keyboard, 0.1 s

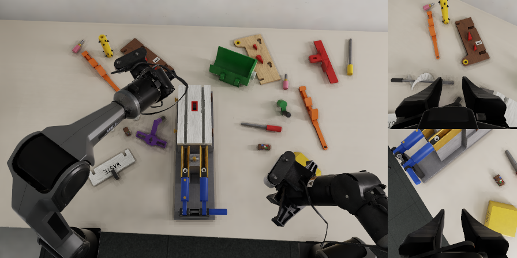R 185 706 127, -36 92 13, 61 13 78, 27. L -142 708 411, -29 84 45, 86 2 51, 35. Camera 840, -1 93 38, 100 1 0

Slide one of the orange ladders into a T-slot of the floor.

R> d2 r2 w4 e1 L> a6 f2 w5 q1
